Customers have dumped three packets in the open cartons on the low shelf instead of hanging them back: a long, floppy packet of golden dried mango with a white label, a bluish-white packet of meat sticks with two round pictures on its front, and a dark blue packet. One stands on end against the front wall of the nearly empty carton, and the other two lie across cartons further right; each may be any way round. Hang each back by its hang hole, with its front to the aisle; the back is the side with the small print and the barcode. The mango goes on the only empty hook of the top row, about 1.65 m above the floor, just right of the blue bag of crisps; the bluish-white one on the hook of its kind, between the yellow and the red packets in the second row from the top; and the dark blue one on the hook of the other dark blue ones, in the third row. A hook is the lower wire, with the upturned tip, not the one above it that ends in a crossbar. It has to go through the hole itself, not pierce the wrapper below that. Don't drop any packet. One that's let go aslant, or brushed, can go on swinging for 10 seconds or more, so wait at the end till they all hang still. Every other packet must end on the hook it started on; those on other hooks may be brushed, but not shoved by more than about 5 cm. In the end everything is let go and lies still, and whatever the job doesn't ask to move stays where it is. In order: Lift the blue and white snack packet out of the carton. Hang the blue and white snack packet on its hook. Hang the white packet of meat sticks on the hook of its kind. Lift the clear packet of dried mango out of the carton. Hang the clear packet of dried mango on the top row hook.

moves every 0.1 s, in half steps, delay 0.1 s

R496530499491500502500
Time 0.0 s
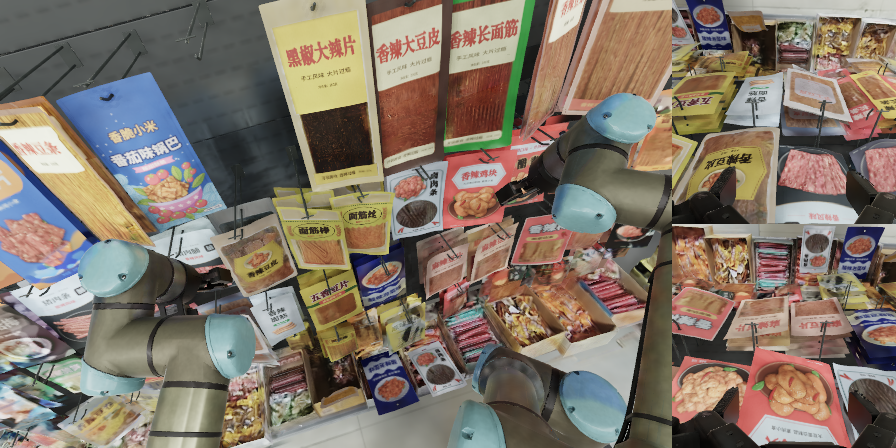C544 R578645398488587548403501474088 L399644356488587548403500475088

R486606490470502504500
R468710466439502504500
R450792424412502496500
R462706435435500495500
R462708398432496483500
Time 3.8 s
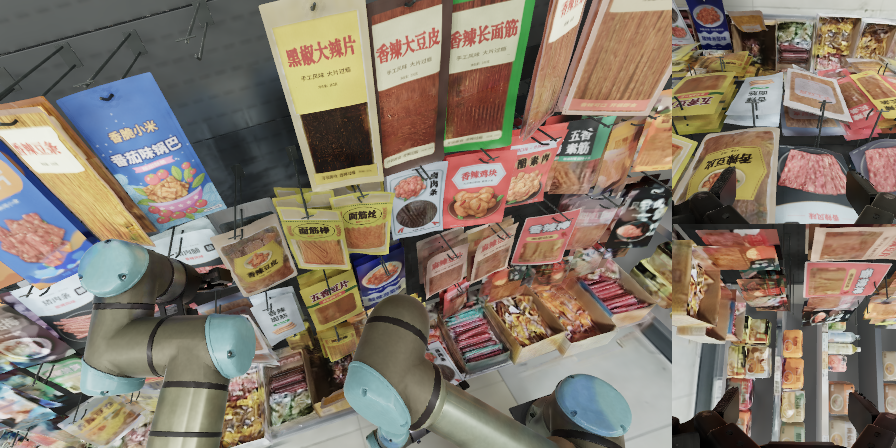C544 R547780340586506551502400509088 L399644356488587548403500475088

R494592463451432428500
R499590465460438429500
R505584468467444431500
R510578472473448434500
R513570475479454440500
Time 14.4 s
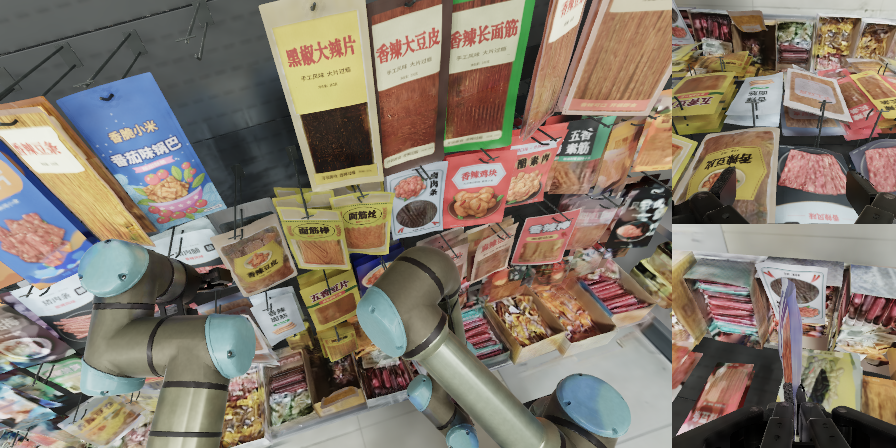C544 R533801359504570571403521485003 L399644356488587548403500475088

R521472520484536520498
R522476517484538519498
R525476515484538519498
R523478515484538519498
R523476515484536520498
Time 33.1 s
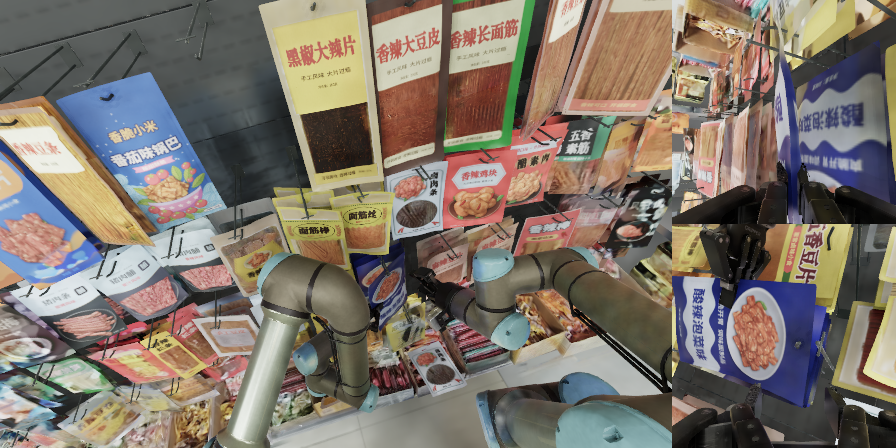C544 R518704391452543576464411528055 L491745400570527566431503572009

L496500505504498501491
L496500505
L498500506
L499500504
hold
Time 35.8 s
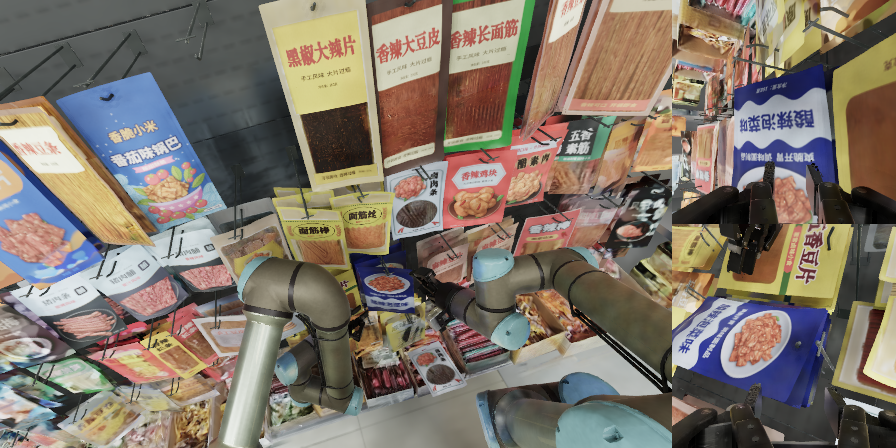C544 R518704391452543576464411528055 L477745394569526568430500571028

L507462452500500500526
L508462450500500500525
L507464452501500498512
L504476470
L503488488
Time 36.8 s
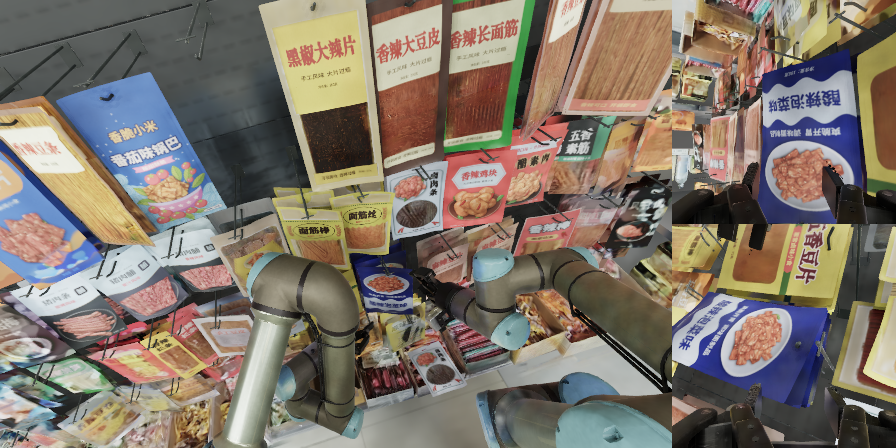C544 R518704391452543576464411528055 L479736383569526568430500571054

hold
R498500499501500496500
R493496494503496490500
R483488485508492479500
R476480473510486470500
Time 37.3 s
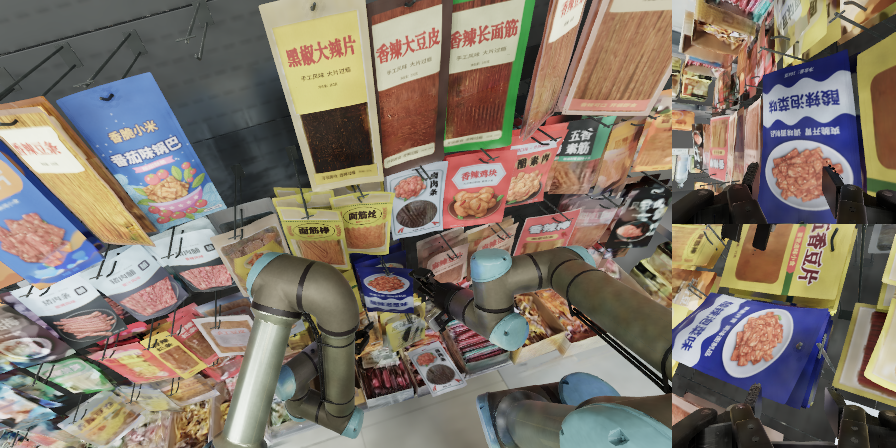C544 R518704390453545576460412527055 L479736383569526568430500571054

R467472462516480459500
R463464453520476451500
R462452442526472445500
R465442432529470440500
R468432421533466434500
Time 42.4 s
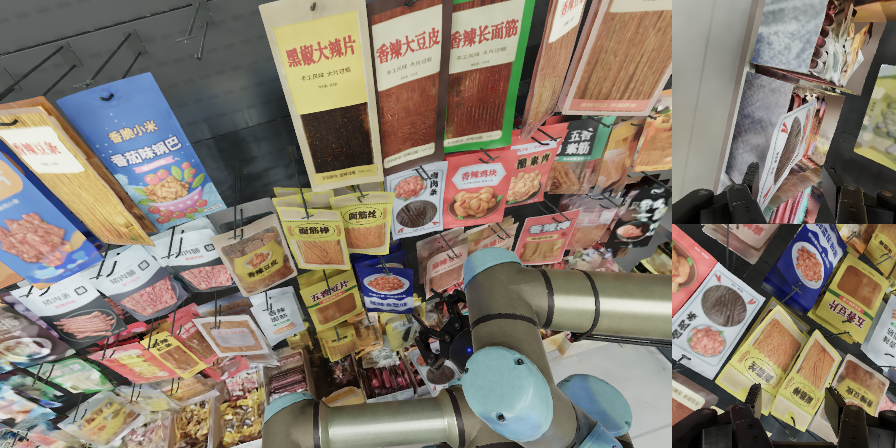C544 R513646336462534586429548449055 L540856359492563577462426556054

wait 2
L499510504505502505500
L505530514515504514500
L514552525527508524500
L523564529537510531500
L526562526538514533500
L526552520535514530500
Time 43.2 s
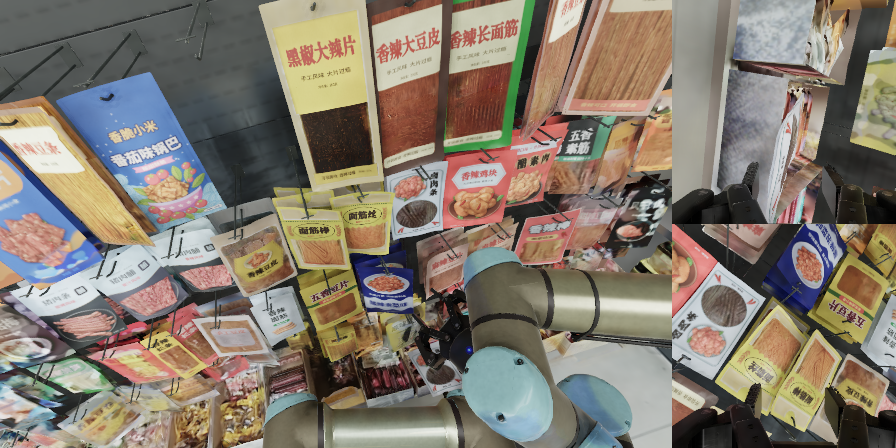C544 R513646336462534586429548449055 L542865363487547587477413544054

L518534511523512521500
L509516505512506510500
L502504501
hold
hold
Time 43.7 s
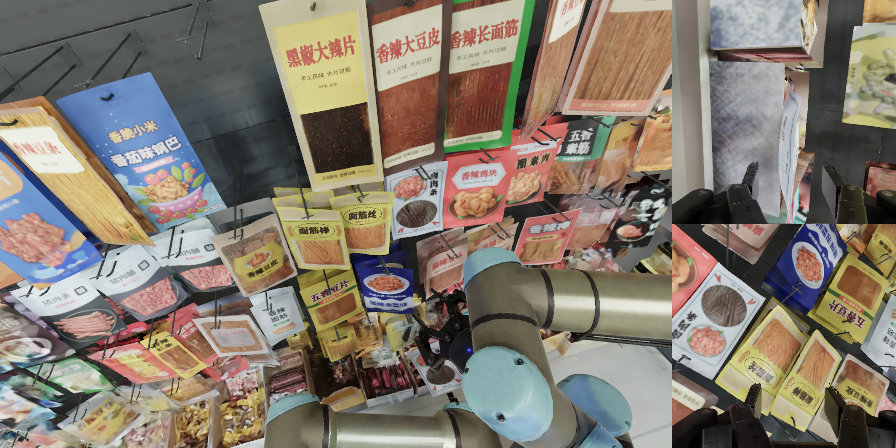C544 R513646336462534586429548449055 L545870365488533594490406532054

hold
L502504509
L502516532
L498526560
L489530578
L483524576
L485514556
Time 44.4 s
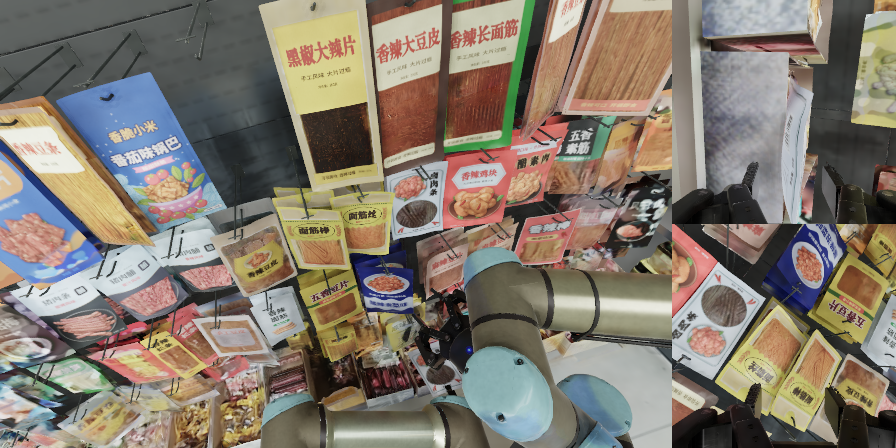C544 R513646336462534586429548449055 L545875375488533594490406532054

L490506528
L496500507
hold
hold
hold
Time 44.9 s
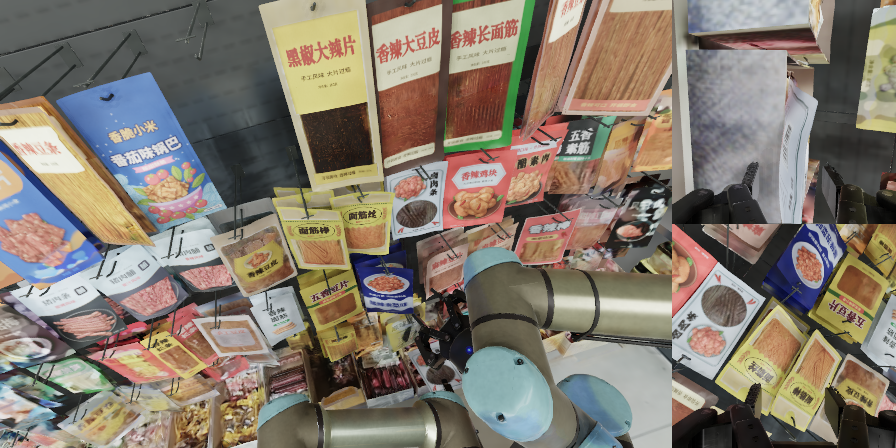C544 R513646336462534586429548449055 L543876380488533594490406532054

hold
L501498502500500500460
L502498501500500500460
L502498501500500500460
L502498501500498500463
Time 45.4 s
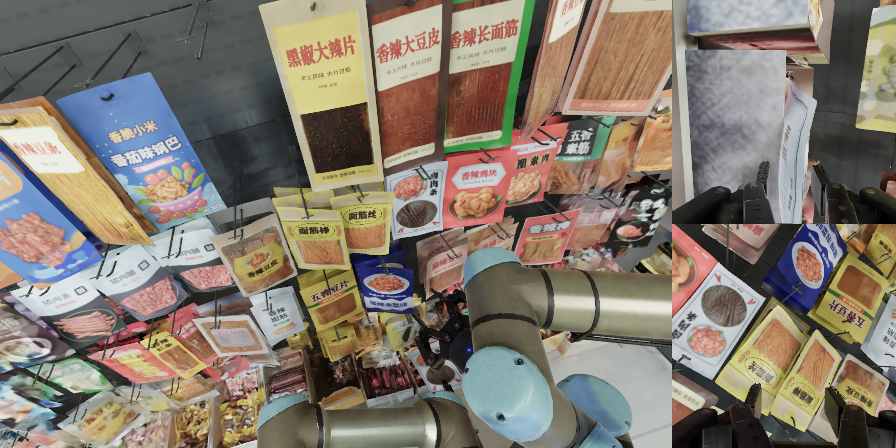C544 R513646336462534586429548449055 L543876380488533594490406532029

L500500500500500500479
L500500500500500500489
hold
hold
hold
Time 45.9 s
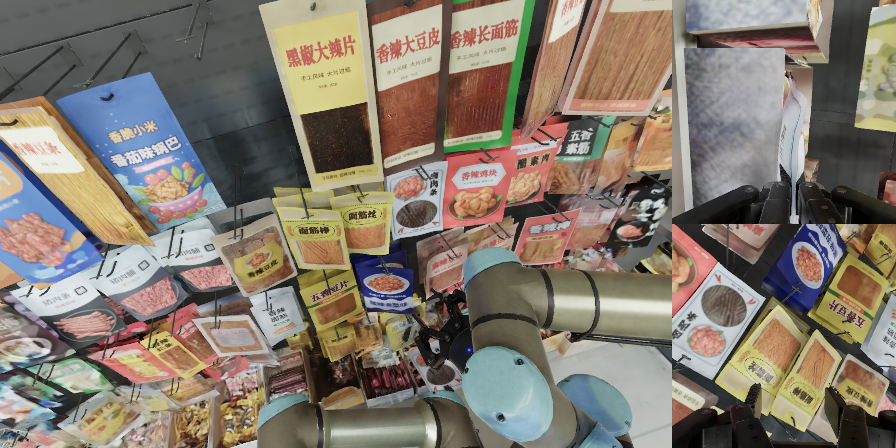C544 R513646336462534586429548449055 L544876380488533594490406532004

hold
L505468491
L509436482
L516394471
L517382467502498499496
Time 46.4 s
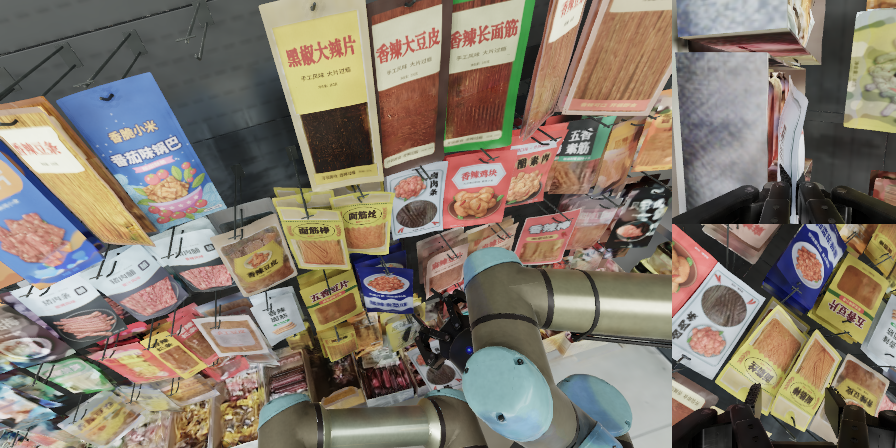C544 R513646336462534586429548449055 L544869378488533594491406532004

L515372463
L513372462
L526386457498510501496
L540402453495518503496
L554426448495528505496
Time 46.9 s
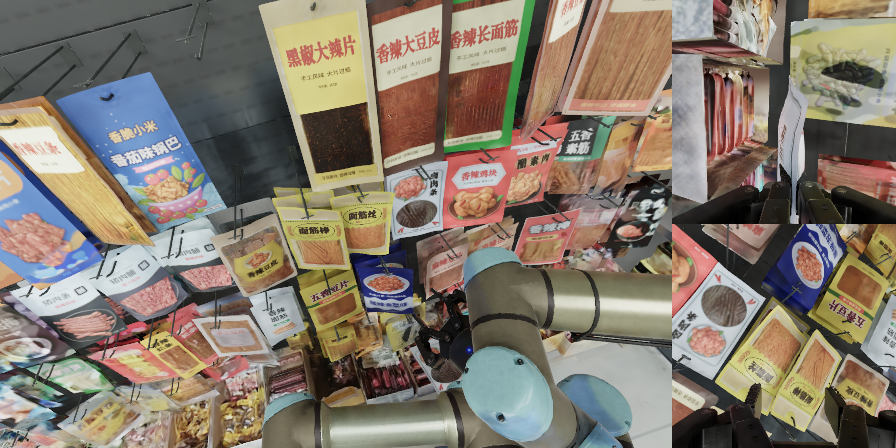C544 R513646336462534586429548449055 L547843370489533594491406532004

L556436449496532505496
L554446448498536506496
L549444449500536506496
L545442448503534505496
L539440449505534505496
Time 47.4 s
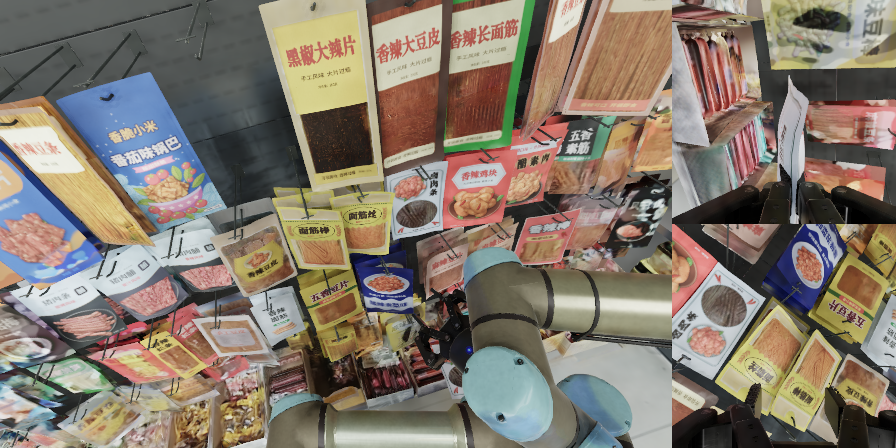C544 R513646336462534586429548449055 L558829358512535593504406535004

L533436449507534506496
L528434450509536507496
L521432454511534505496
L519432455512534503496
L512436464513530504496
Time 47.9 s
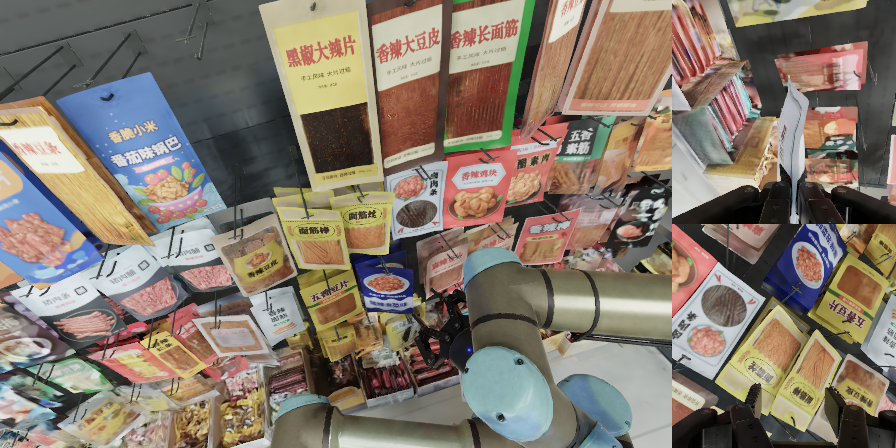C544 R513646336462534586429548449055 L565815347535530589516405526004

L509436467514530502496
L506436477516528500496
L505434483516528500496
L504432493521526500496
L502428499521524498496
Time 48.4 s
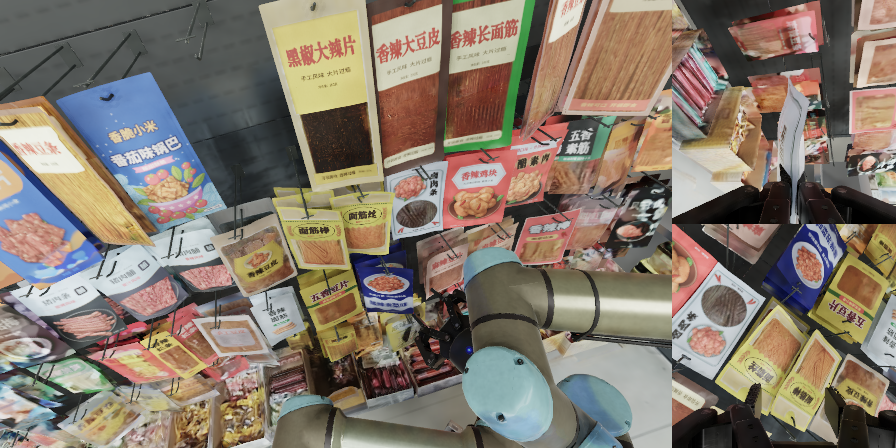C544 R513646336462534586429548449055 L567800341554520581521403510004

L504422509526522495496
L502418517527520493496
L498410529534518491496
L496404536536516489496
L490402543542510489496
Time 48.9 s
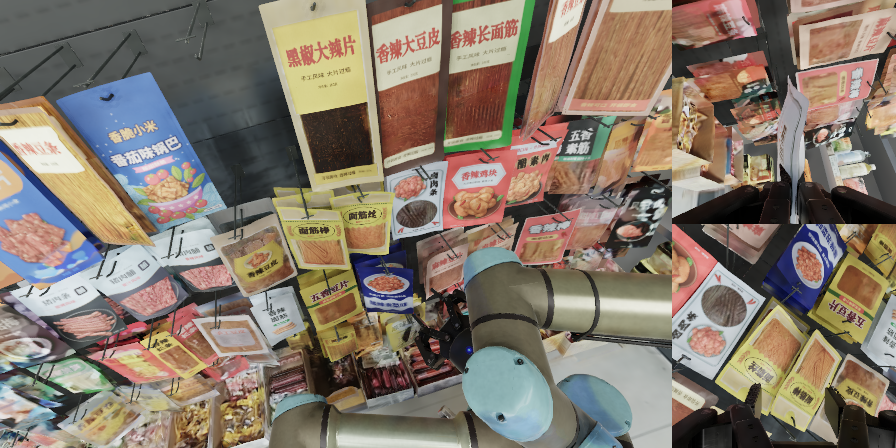C544 R513646336462534586429548449055 L567783344568501574517402486004

L487400548542508489496
L480404549544502489496
L475406551542500489496
L472412550544496489496
L467412551542494491496
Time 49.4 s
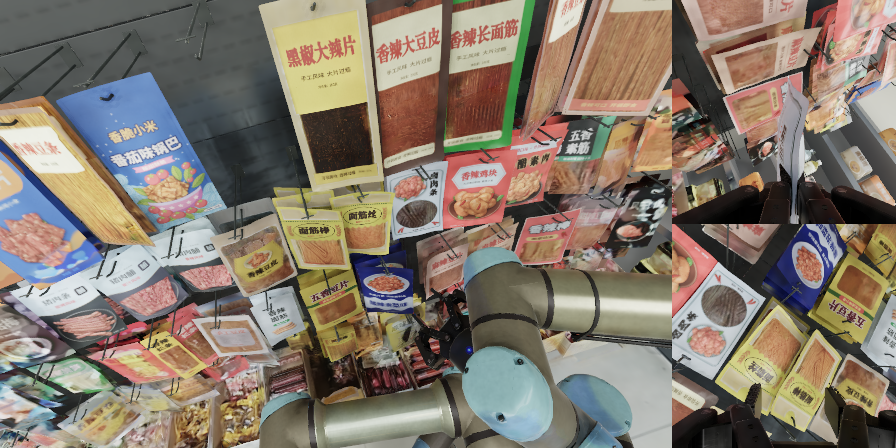C544 R513646336462534586429548449055 L563762355570472566508412454004

L466416547544490491496
L464416542542488491496
L462420539542486491496
L461422537540484490496
L462424533540482490496
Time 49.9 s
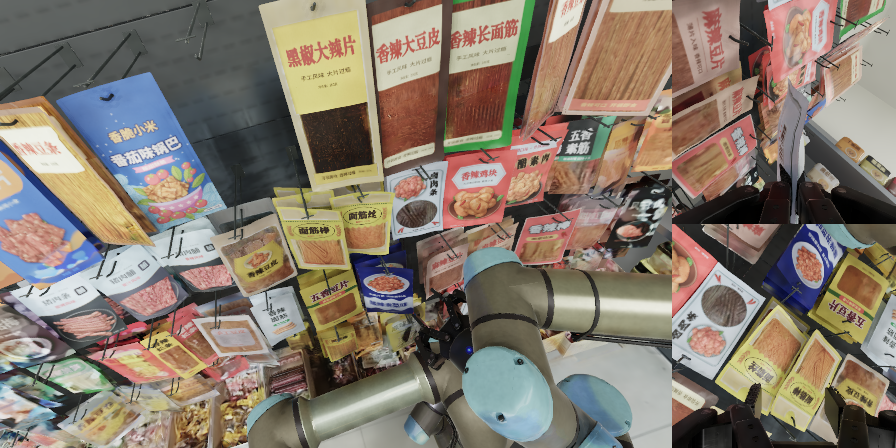C544 R513646336462534586429548449055 L555744365562447558508431428004

L462426531540480490496
L463426529538478490496
L465426530536476489496
L465424530535474487496
L467424530535474487496
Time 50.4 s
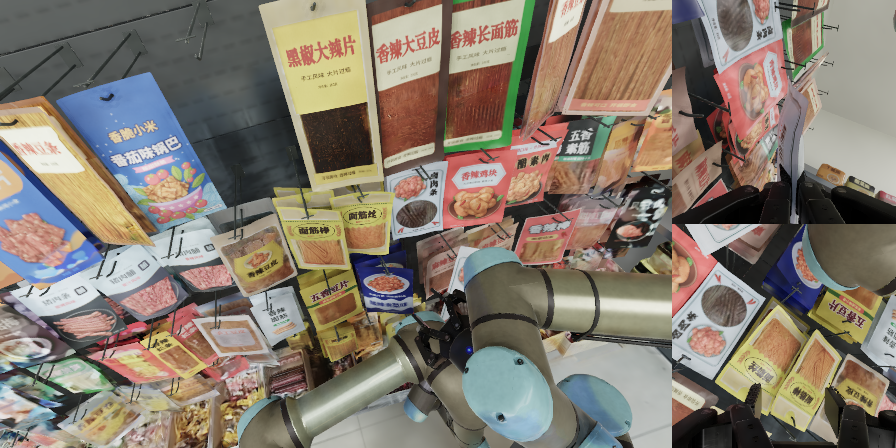C544 R513646336462534586429548449055 L547728371548427548517454413004

L469422531531472484496
L471422531530472483496
L473416532525470478496
L474414534523470477496
L482406536516470471496
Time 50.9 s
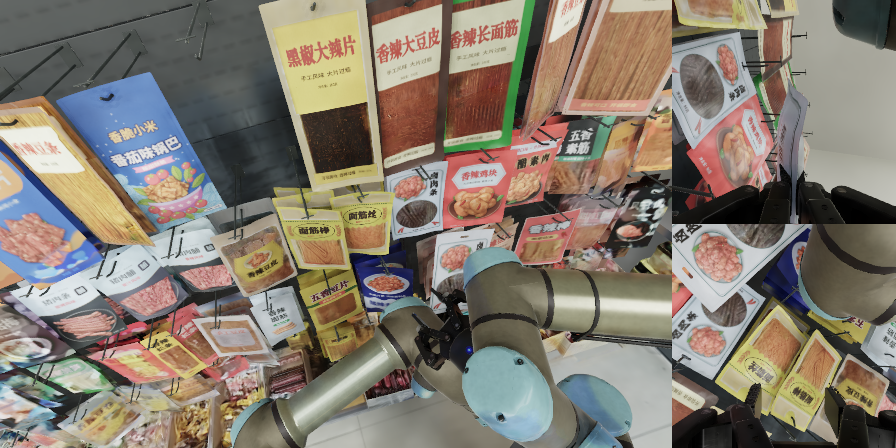C544 R513646336462534586429548449055 L540711378528412538532471410004

L484402541513470468496
L494406538507476467496
L499414535503480468496
L502448521499490481496
L502474509498496491496
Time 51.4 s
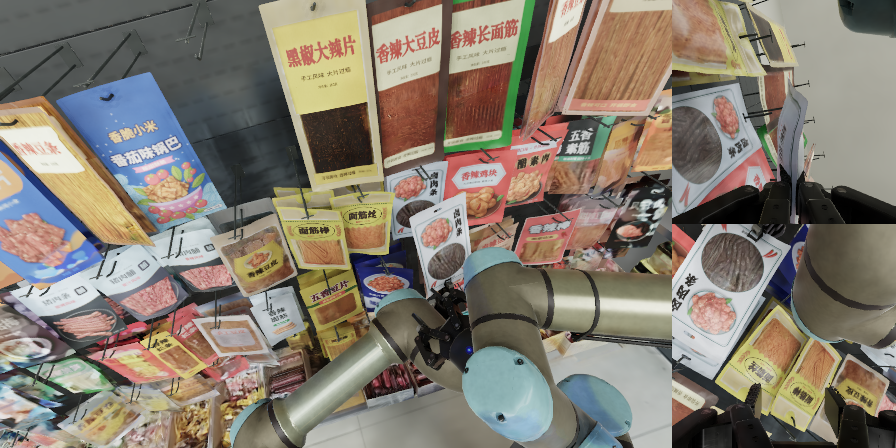C544 R513646336462534586429548449055 L538692387500406535542469415004

hold
hold
R500496508
R500486529501504496500
R503468563505508491500
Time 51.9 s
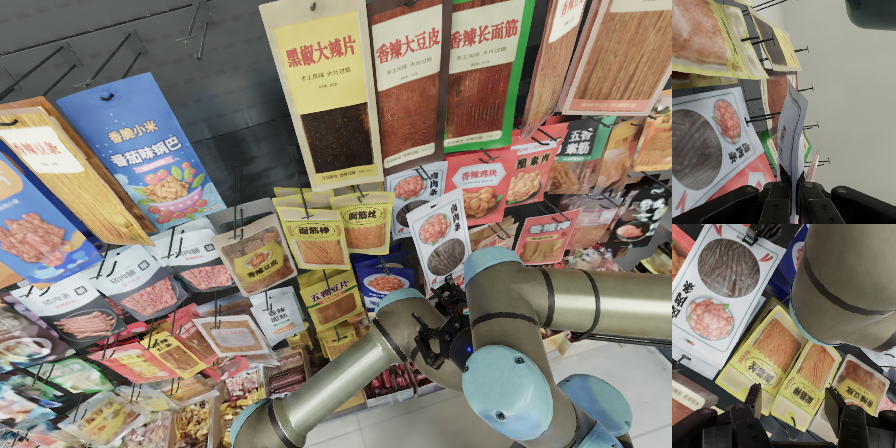C544 R514645337462534586429549449055 L538690387498406535542468415004

R510450592506512485500
R522434614509514482500
R535422622512514480500
R546418620514514479500
R552422606514512481500
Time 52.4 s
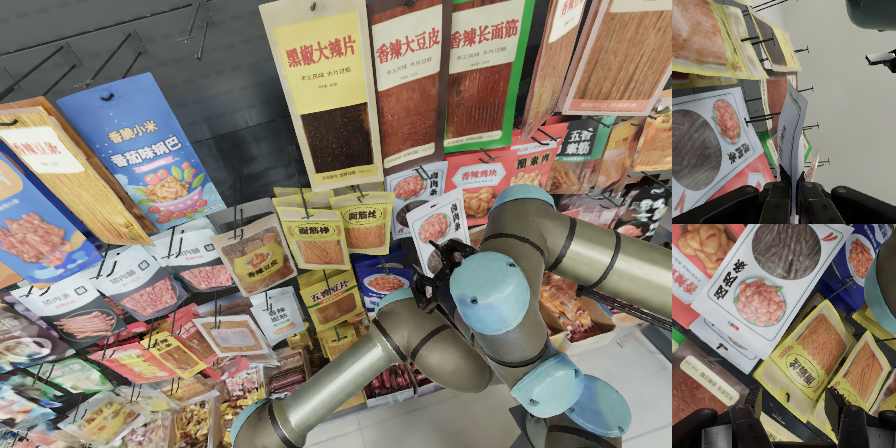C544 R518633359475533591431560459055 L538690387498406535542467415004

R547434584513510483500
R536456551510506488500
R516478523504502493500
R505492505
hold
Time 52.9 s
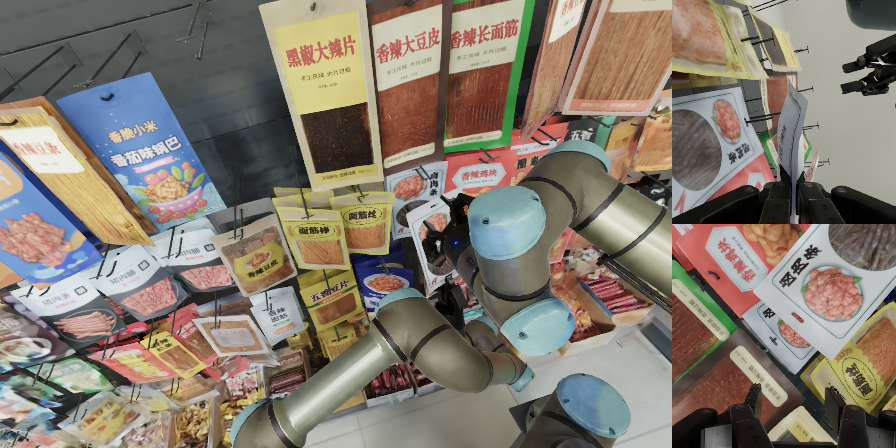C544 R526622373483528594436569468055 L538690387498406535542467415004

hold
hold
L499486512
L495472526
L494458538
L491458539
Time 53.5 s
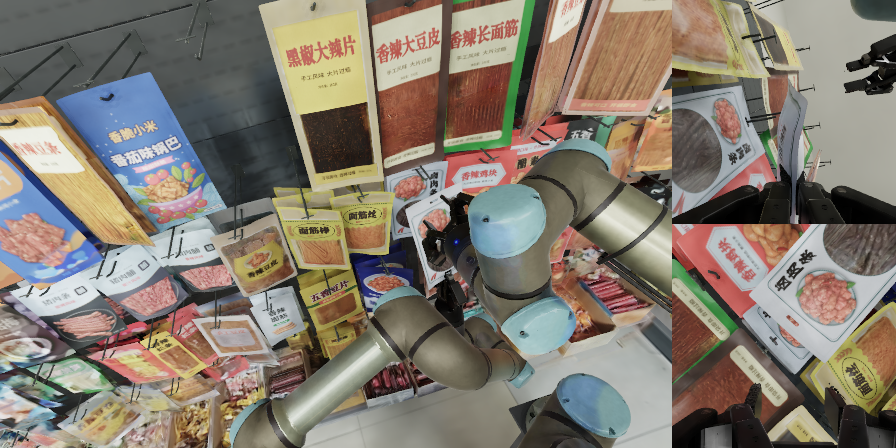C544 R526621373483528594436569467055 L538687390498406535542467415004

L494456538
L492458537
L496472524
L497488512
hold
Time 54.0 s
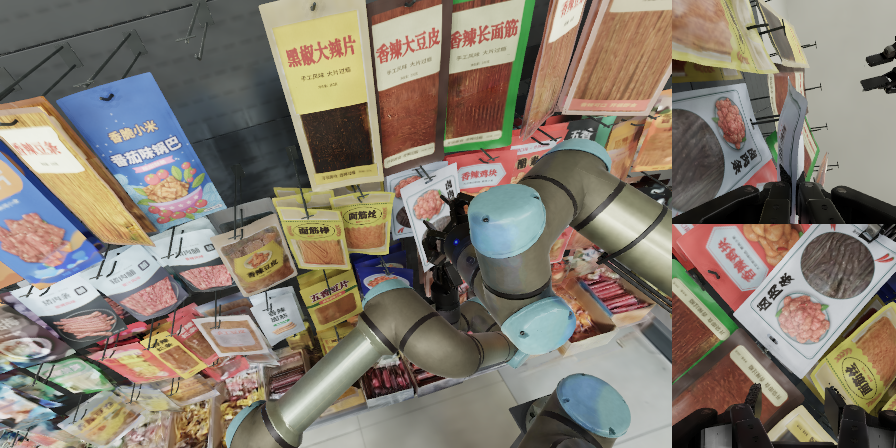C544 R526621373483528594436569467055 L537679397498406535542467415004

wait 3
L496500505
L495498511
L493500517
L495504517
L499506512
L499506510
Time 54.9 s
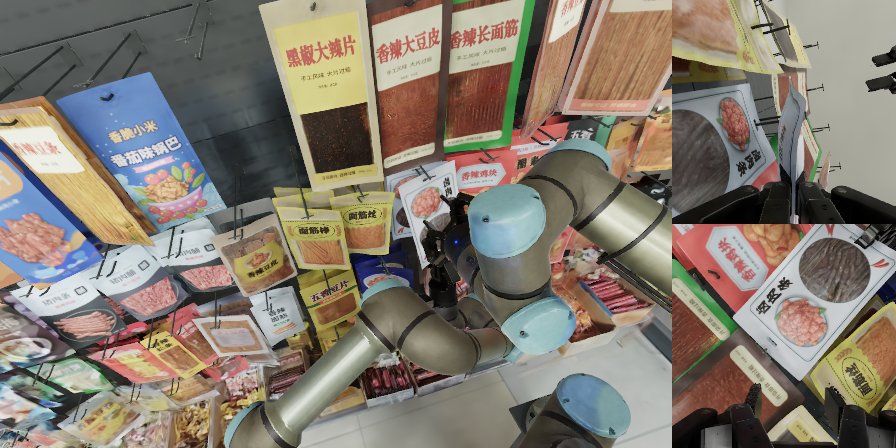C544 R526621373483528594436569467055 L536679400498406535542467415004

L500508508
L497510512
L497510510
L498508508
L500508506
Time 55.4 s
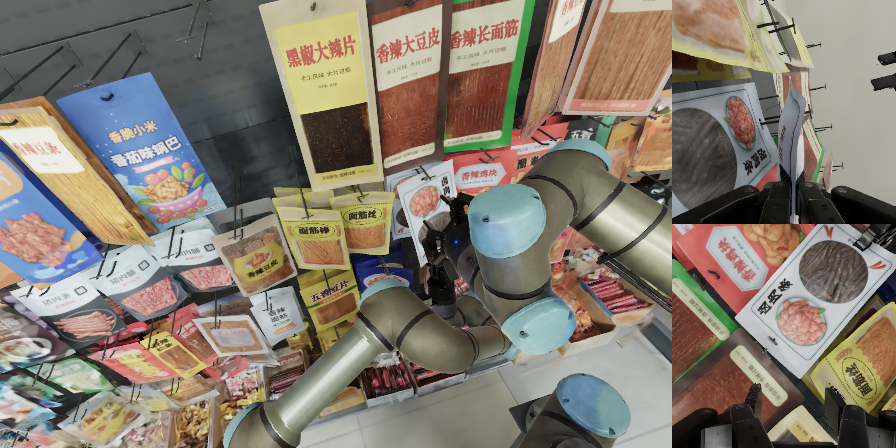C544 R526621373483528594436569467055 L535680402498406535542467415004

L500508508
L500508508
L498508508
L498506506
L498506506
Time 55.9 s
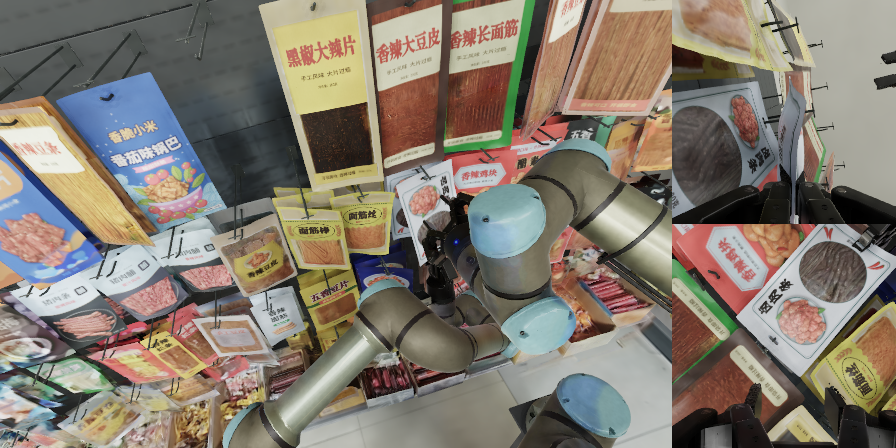C544 R526621373483528594436569467055 L535680403498406535542467415004

L499506504
L498508506
L499506504
L500506506
L501504504
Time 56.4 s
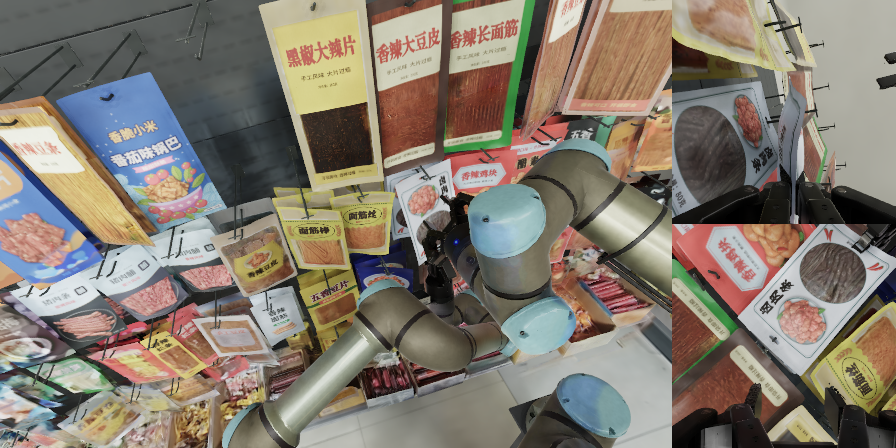C544 R526621373483528594436569467055 L534681404498406535542467415004

L500504506
L498504506
L498506506
L498506506
L501504504
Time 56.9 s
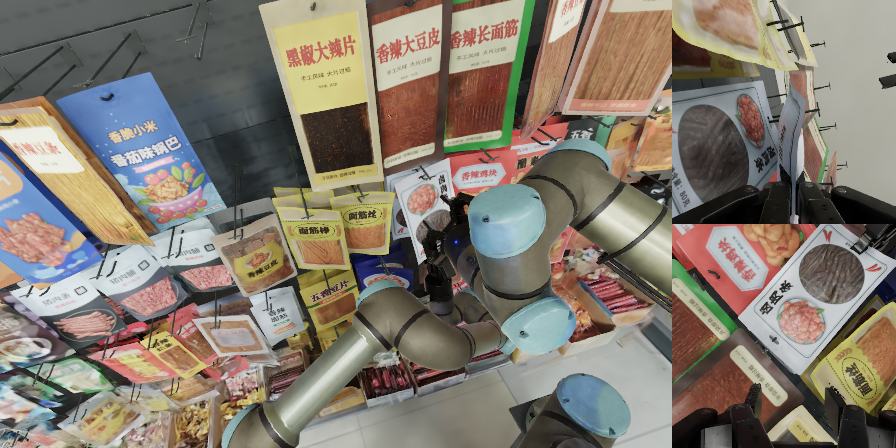C544 R526621373483528594436569467055 L534681405498406535542467415004

L499504502
hold
L500504500
hold
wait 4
L500500500501500498540
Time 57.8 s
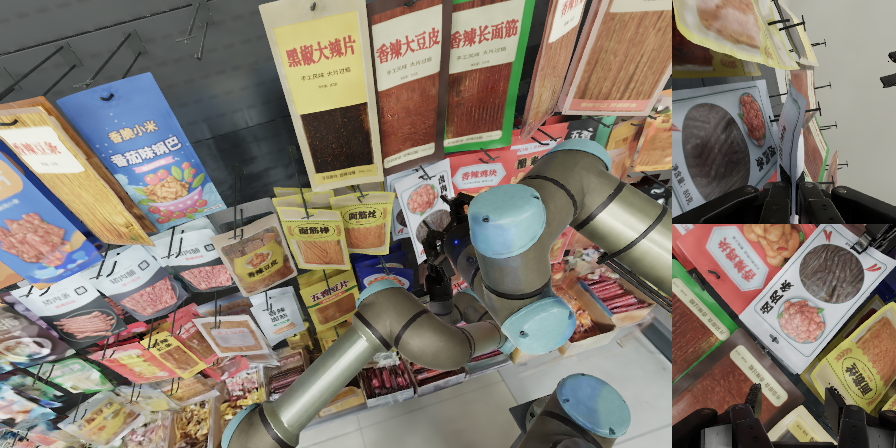C544 R526621373483528594436569467055 L534681406498406535542467415004

L500500500501500498540
L500500500501500498540
L500500500500500500537
L500500500500500500524
L500500500500500500512
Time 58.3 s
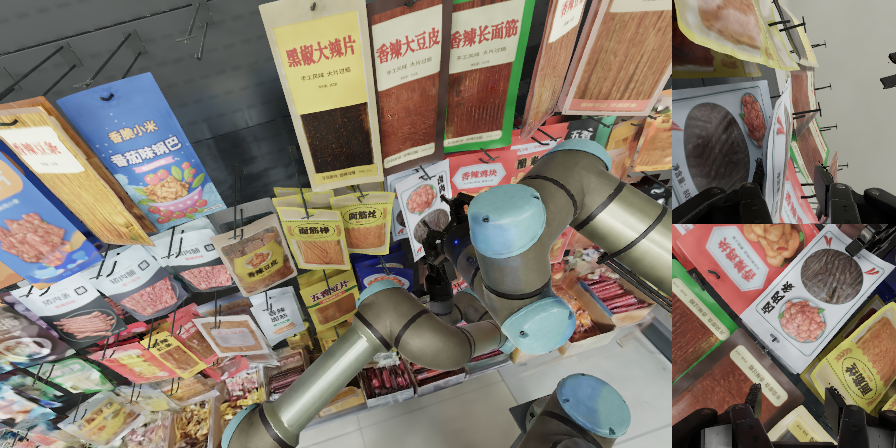C544 R526621373483528594436569467055 L534681406498406535542467415048

hold
hold
hold
L508532488
L517592467
L521618456
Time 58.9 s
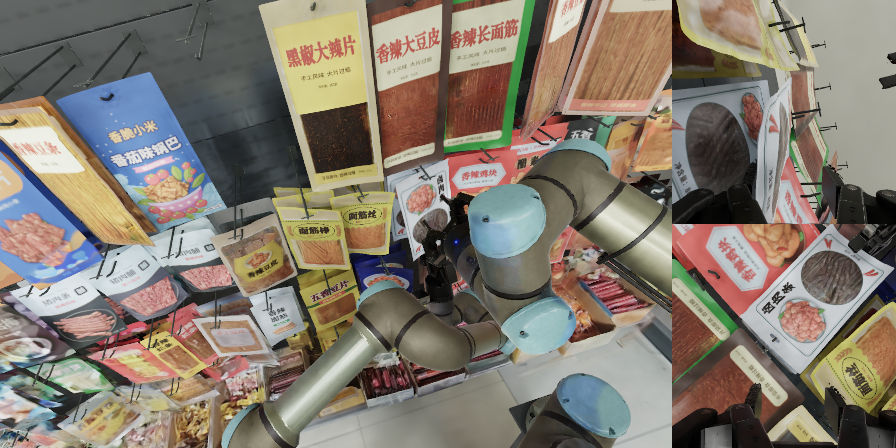C544 R526621373483528594436569467055 L535685405498406535542467415054

L512578470
L505524491
hold
hold
hold
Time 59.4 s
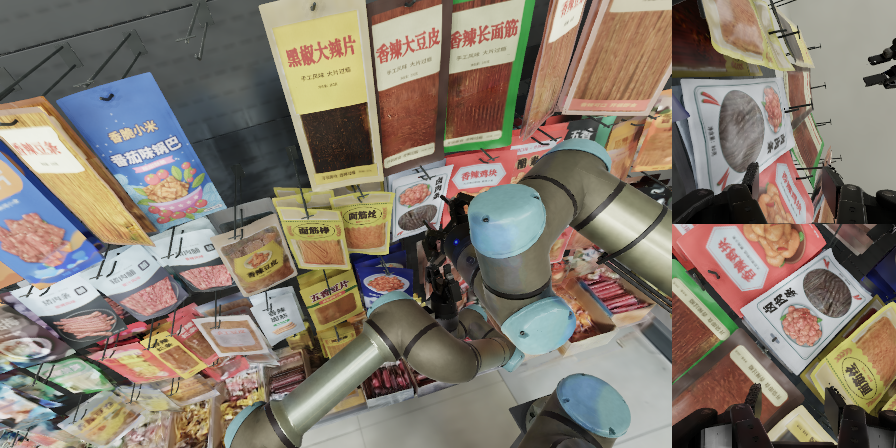C544 R526621373483528594436569467055 L537697400498406535542467415054

L502500499499502502500
L509498496498506506500
L524496490497514512500
L538488483494522515500
L551488475490532520500
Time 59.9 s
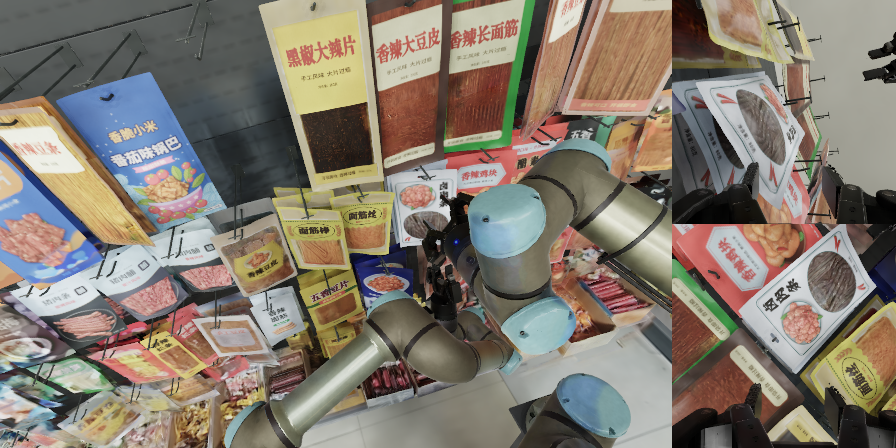C544 R526621373483528594436569467055 L539697399504407536539468414054

L560490469487538523500
L566494462482544528500
L572500456477550531500
L573508446470554533500
L571520437465558536500
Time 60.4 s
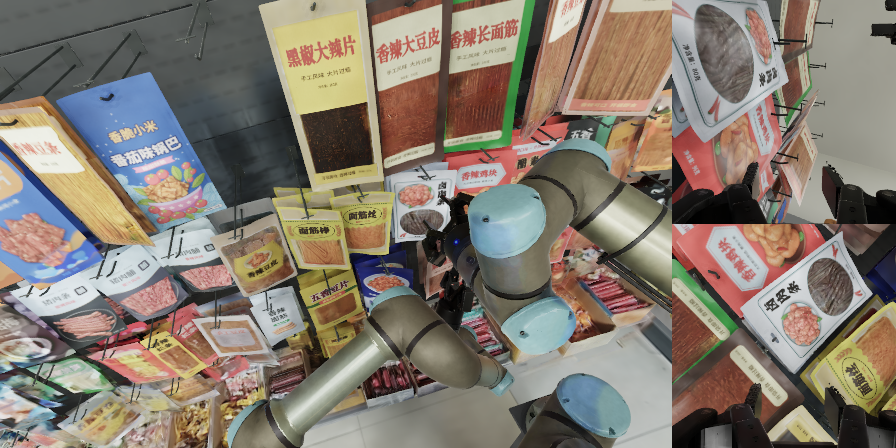C544 R526621373483528594436569467055 L553697391535417542517461409054

L566530427459560536500
L556542418450560538500
L545550406444558536500
L528558398437556539500
L512564389434554538500
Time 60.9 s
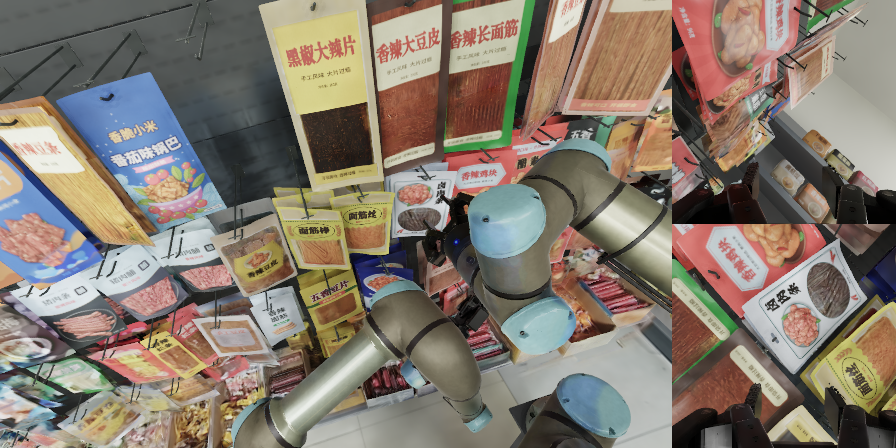C544 R526621373483528594436569467055 L566706374576450542494432427054

L493568382429550539500
L476570375427544540500
L458568374427536540500
L442564374429530540500
L430556377431524539500
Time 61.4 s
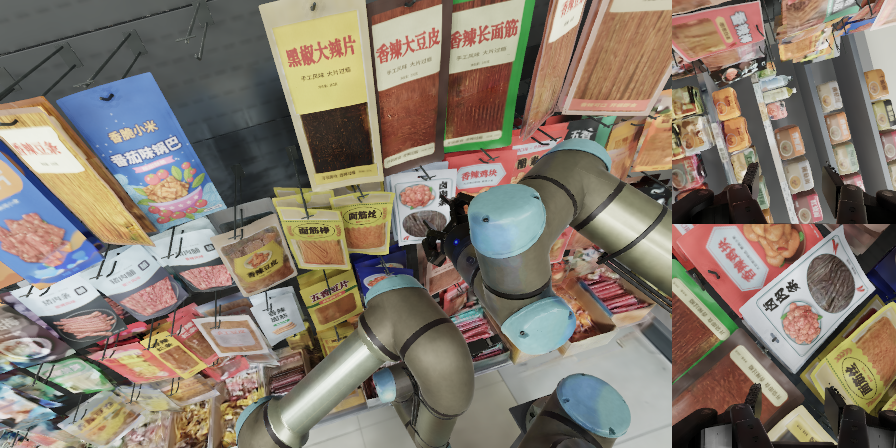C544 R526621373483528594436569467055 L562723347597497526503403477054

L422548383434520538500
L420540393438514535500
L419532403445510533500
L426524415453508528500
L436516430462504525500
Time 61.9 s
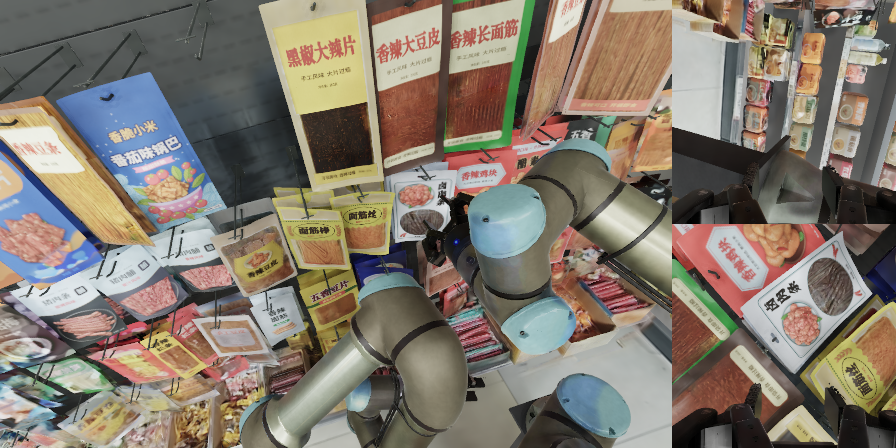C544 R526621373483528594436569467055 L544733323594533506531408523054

L452510449472502517500
L469504469485502510500
L487500488493502504500
L497498497
hold
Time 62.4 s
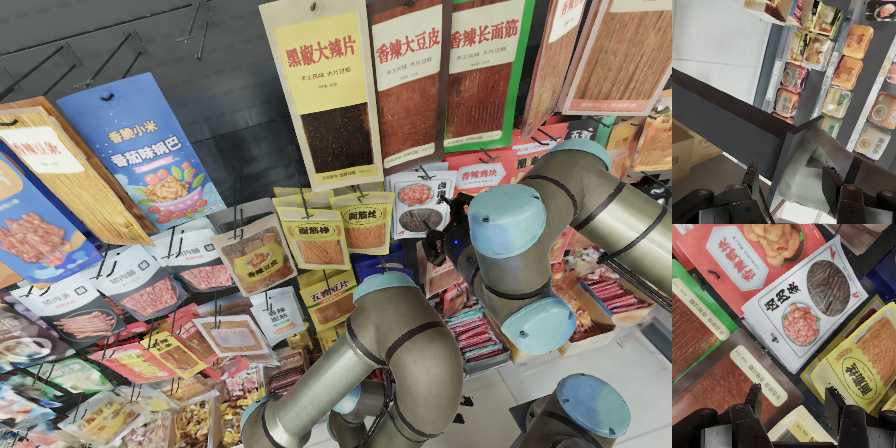C544 R526621373483528594436569467055 L536735314590543498541416536054

hold
hold
hold
L499506504499498502500
L498526514493490509500
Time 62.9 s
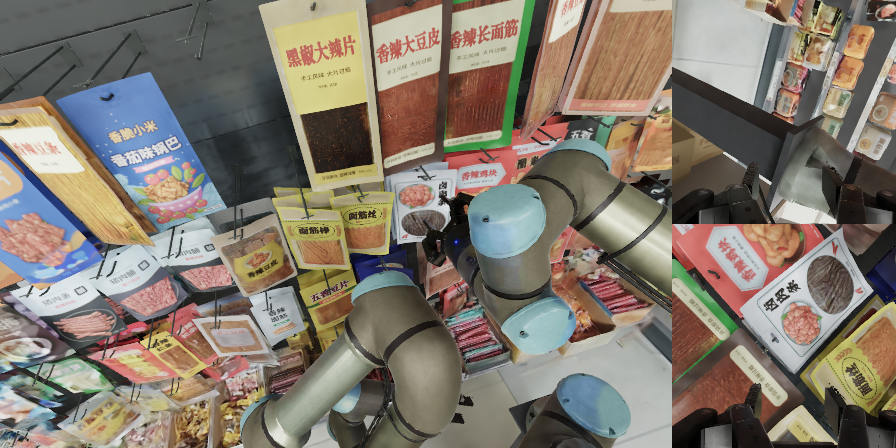C544 R526621373483528594436569467055 L536735314590543498541417537054

L498560531484482519500
L494596544476470529500
L484626558471462538500
L469652566467452545500
L451670572465444551500
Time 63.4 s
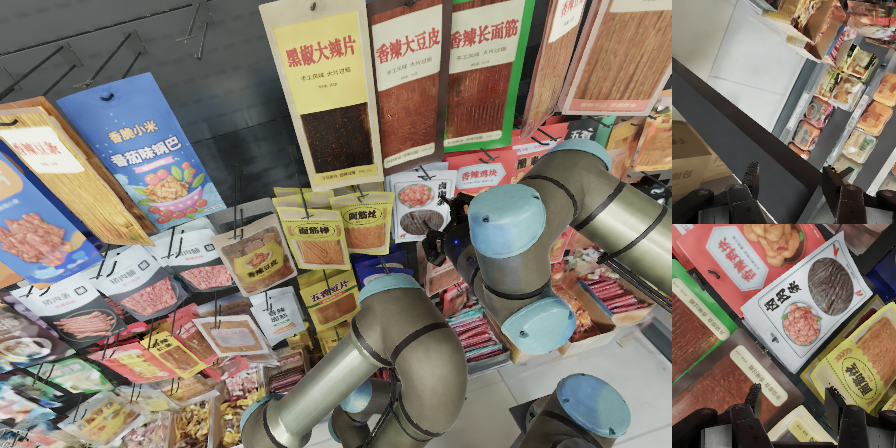C544 R526621373483528594436569467055 L534753323580560507546432557054

L430684574466436555500
L405686573471430558500
L381686569477426562500
L361674561485424562500
L346660555491424562500
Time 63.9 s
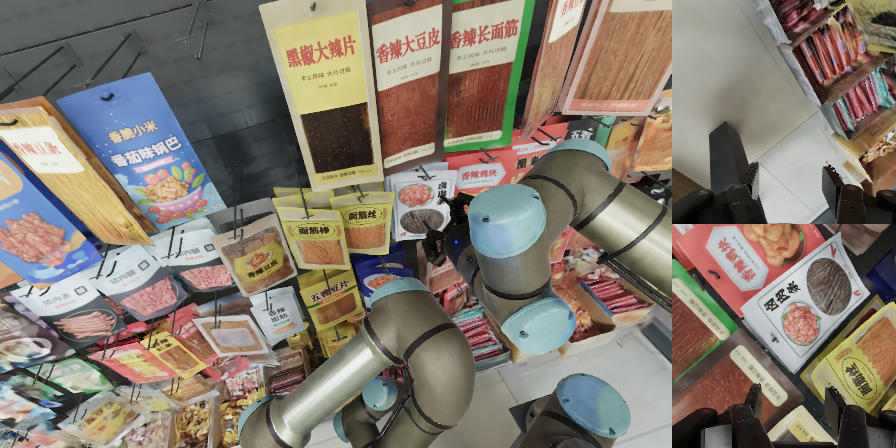C544 R526621373483528594436569467055 L515793339538590521529467590054

L335640548499428562500
L331618540506432562500
L331592532513440560500
L339570528518446555500
L352550524522456550500
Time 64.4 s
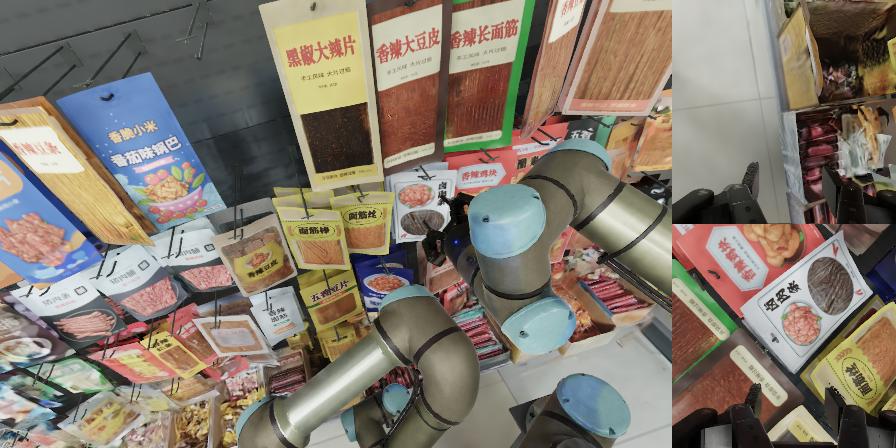C544 R526621373483528594436569467055 L478821348479594528492470595054

L370534520521464543500
L390522515521472537500
L413512513519478530500
L437506510514486523500
L463502506509492513500
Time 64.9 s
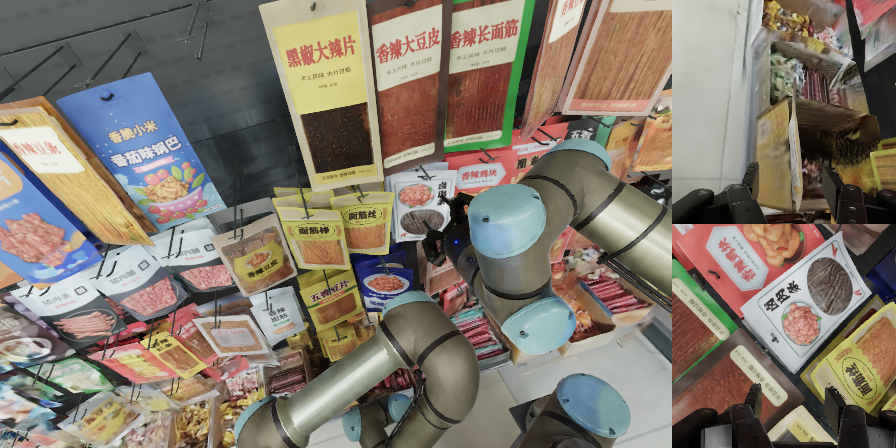C544 R526621373483528594436569467055 L452827352445577532481451585054

L481502501505496505500
L494502500
hold
hold
hold
